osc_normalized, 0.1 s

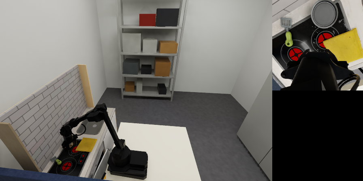R 328 -32 82, 5 1 -100, -44 -90 -2, 37. Camera -149 466 806, 11 -86 -50, -99 -13 0

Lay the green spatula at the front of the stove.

[0.070, 0.070, -0.019, 0.002, 0.005, -0.037, -0.30]
